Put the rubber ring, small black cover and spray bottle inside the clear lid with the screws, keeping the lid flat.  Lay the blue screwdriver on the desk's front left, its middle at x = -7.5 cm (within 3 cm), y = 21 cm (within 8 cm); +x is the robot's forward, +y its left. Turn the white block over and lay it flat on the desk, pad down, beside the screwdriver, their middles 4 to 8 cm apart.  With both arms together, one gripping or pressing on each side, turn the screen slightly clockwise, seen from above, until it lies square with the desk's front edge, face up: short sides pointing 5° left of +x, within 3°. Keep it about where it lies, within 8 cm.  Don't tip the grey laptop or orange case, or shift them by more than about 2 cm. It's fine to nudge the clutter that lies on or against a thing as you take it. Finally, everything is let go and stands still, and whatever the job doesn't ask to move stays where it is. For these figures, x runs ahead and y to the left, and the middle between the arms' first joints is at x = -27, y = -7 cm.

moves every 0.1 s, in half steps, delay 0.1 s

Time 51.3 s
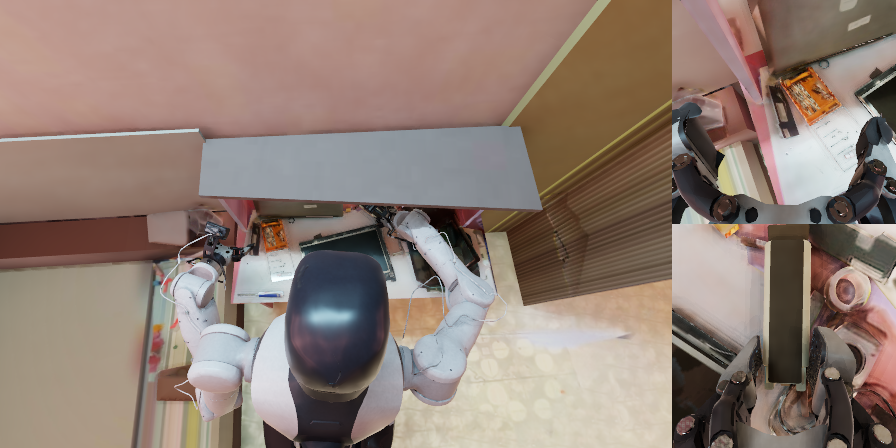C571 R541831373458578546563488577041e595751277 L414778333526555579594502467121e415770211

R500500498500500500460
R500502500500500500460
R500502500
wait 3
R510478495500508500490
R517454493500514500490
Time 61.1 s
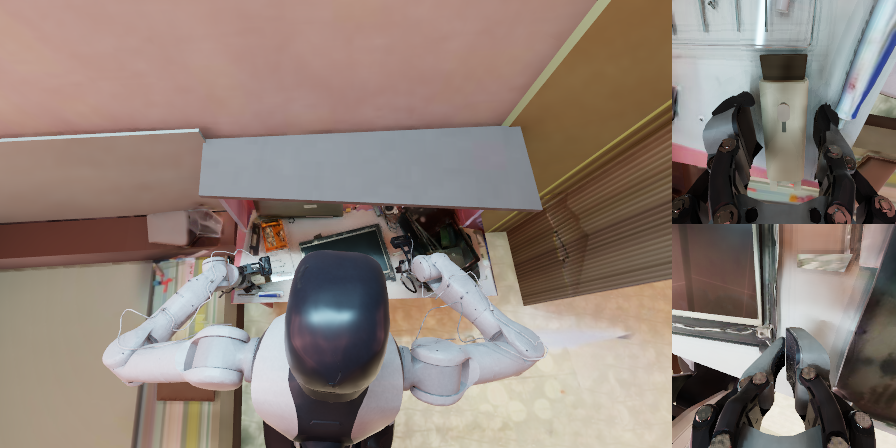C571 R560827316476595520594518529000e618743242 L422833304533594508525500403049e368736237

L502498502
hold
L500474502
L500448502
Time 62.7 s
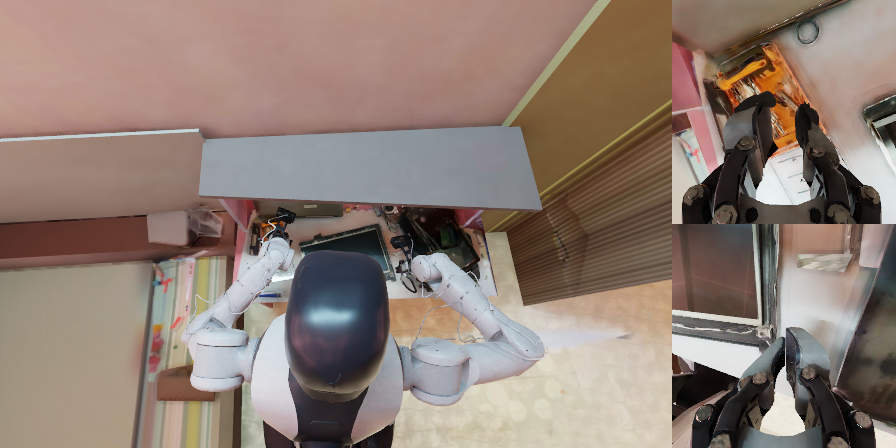C571 R560827316476595520594518529000e618743242 L445822351489581558593529477017e403770252

L528522552508470499500e587518536
L521518535506478500500
L505508518504488502500
L506504506
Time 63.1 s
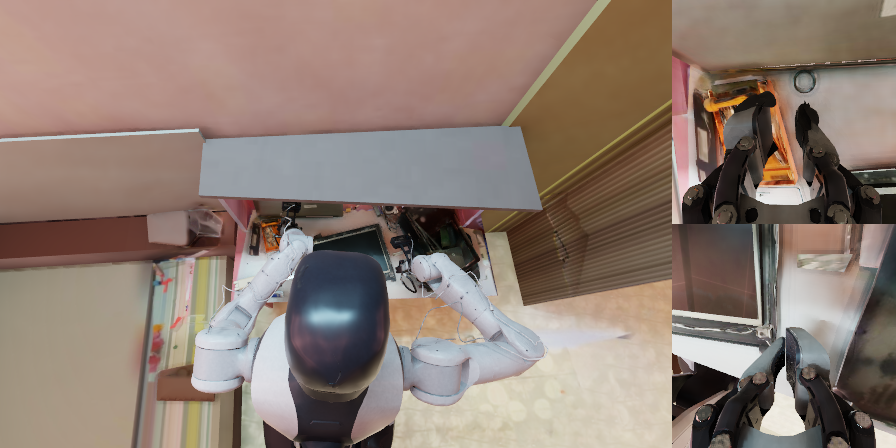C571 R560827316476595520594518529000e618743242 L450825361476577559595530499017e419774260

hold
hold
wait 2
L503512514
L502522526
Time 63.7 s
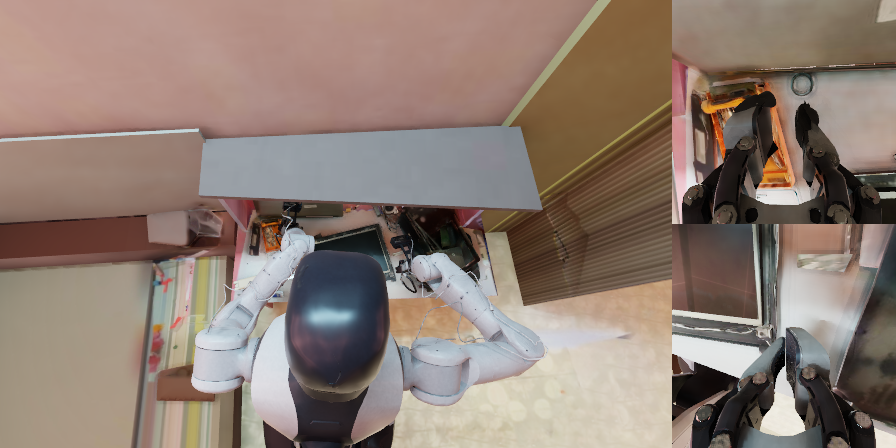C571 R560827316476595520594518529000e618743242 L450826362476577559595531500017e420773261

L499530534
L497534538
L496532524
L497526510
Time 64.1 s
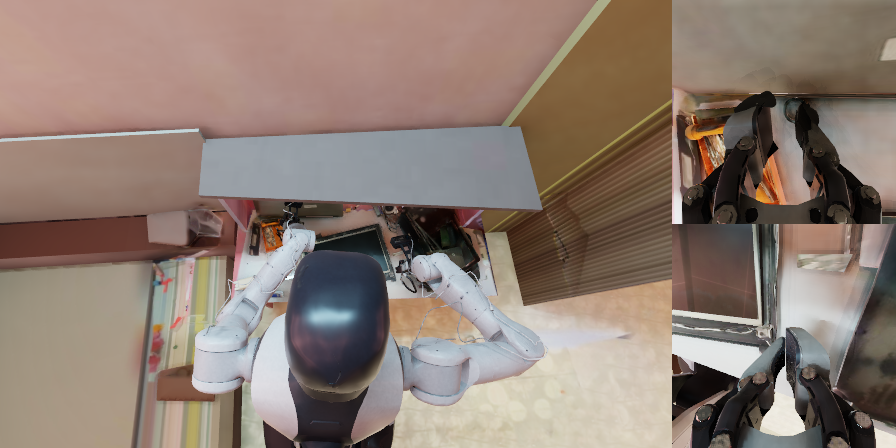C571 R560827316476595520594518529000e618743242 L450832368476576560595531500017e424773264

L498520498
L500514494
L499512490
L499514488
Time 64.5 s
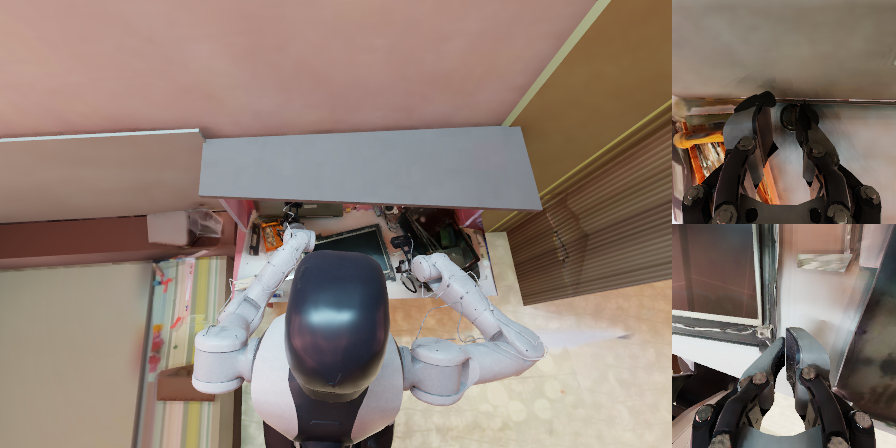C571 R560827316476595520594518529000e618743242 L450835369475576560595531500017e425773265

L501512484491498493500
L502512480487498485500
L506514471480498477500
L507514465476496472500
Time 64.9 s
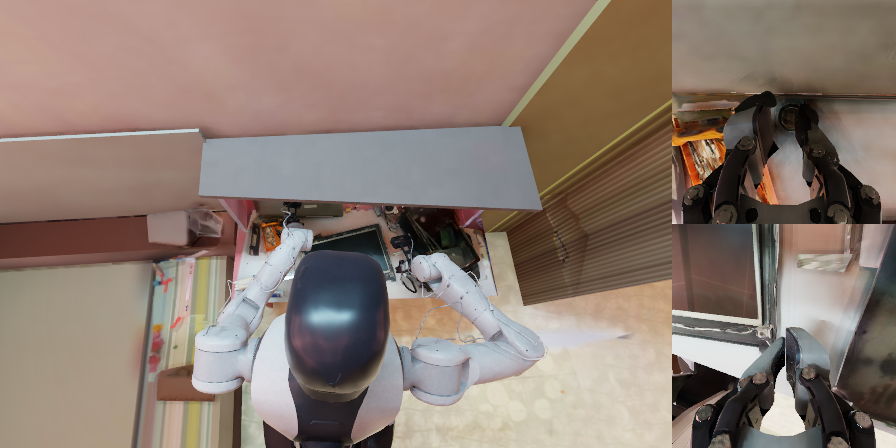C571 R560827316476595520594518529000e618743242 L451835367481581556597523499016e424773264

L506512467476496472500
L504512468478496474500
L502512474483498481500
L500512480487498487500
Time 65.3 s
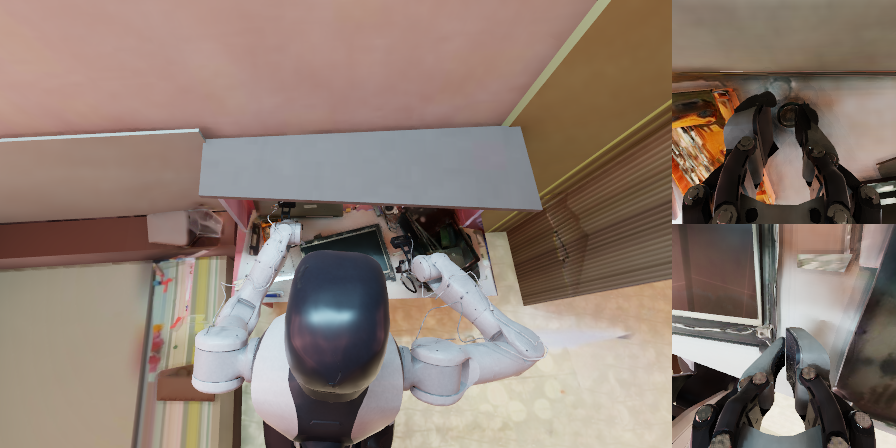C571 R560827316476595520594518529000e618743242 L453836363497590544600504499016e422773264

L499510484492498495500
L497510488
L497510490
L497510490
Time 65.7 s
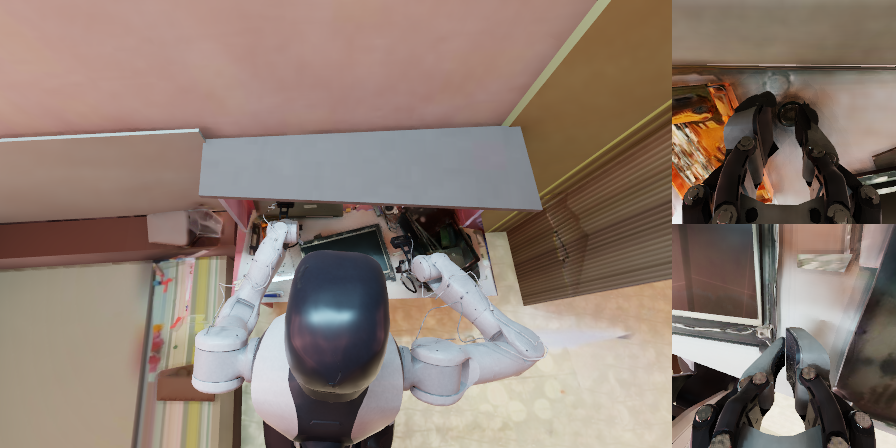C571 R560827316476595520594518529000e618743242 L453836362500591541600500500016e422773264

L497510490
L499510490
L499510490
L497508490
L497508490
L499508490
L499508492
L497508492
L497508492
L499508492
L499508492
L498504500
L497500508
L496502504
L498504498
L500504498500500498484
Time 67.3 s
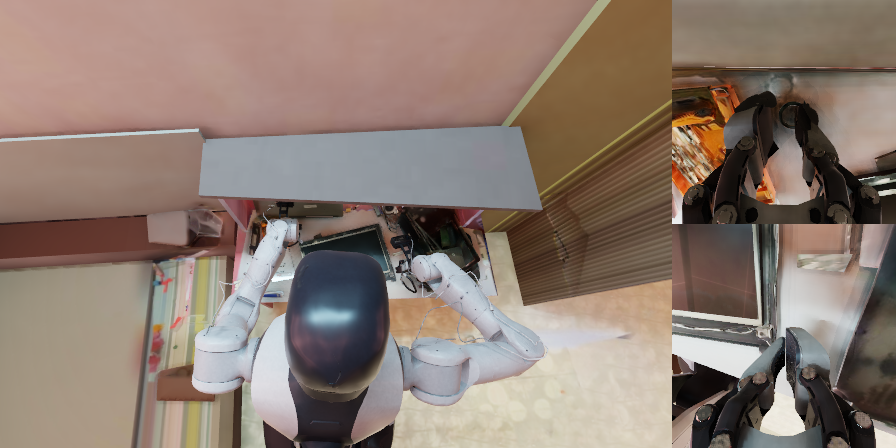C571 R560827316476595520594518529000e618743242 L453837362500592539600500500016e422772265

L500504498500500498484
L500504498500500500494
hold
hold
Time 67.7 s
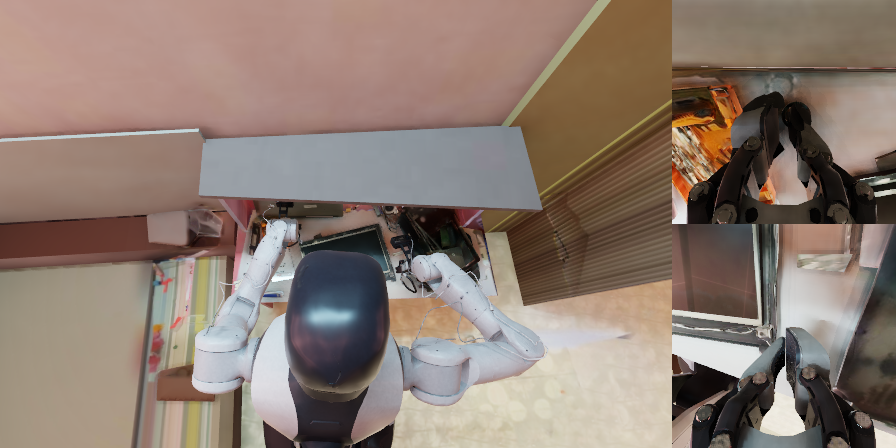C571 R560827316476595520594518529000e618743242 L453837362500592539600500500004e422772265

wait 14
L499478492500510500497
L499454486500520500497
L495442456502536500497
L494446422502548500497
L488472391502550500497
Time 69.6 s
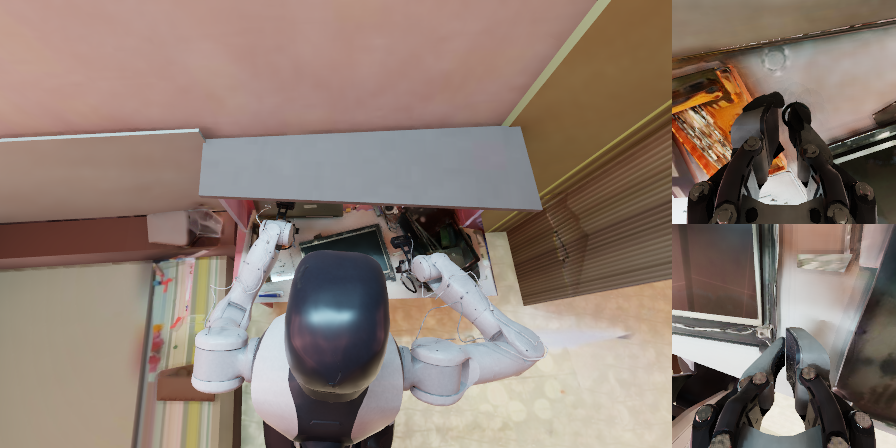C571 R560827316476595520594518529000e618743242 L452829354508593537598500480004e414772260

L487488379502548500497
L485498375500546502497
L487496381500544500497
L492516420500530500497e442466450
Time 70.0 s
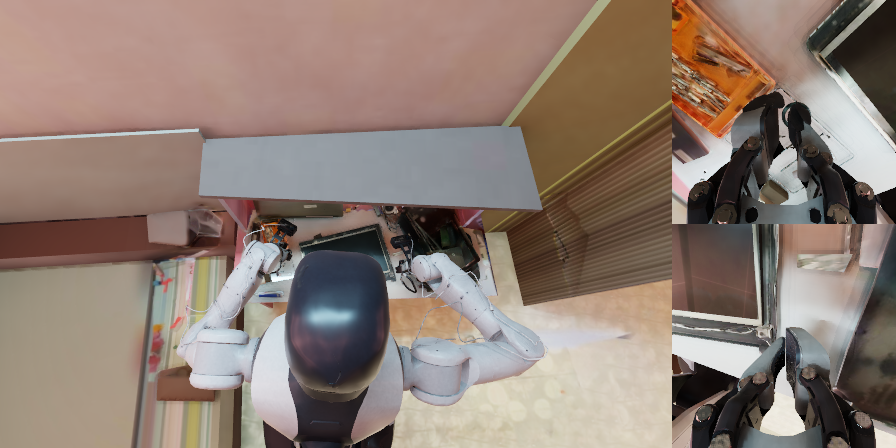C571 R560827316476595520594518529000e618743242 L450828329520593531585500447004e398768243

L495536456502516500497e470480474
L499536482502506500497
L498530494
L502512504
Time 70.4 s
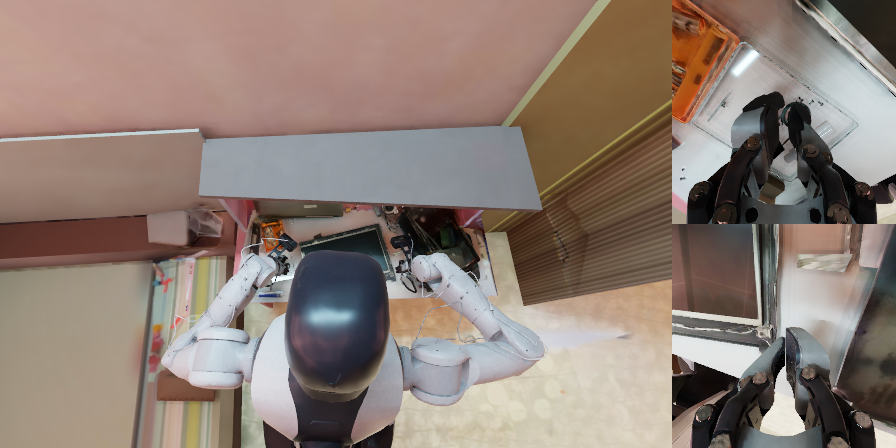C571 R560827316476595520594518529000e618743242 L448834320522593529579500438004e391764237

L504500504
L504498504
L504498504
L502498504
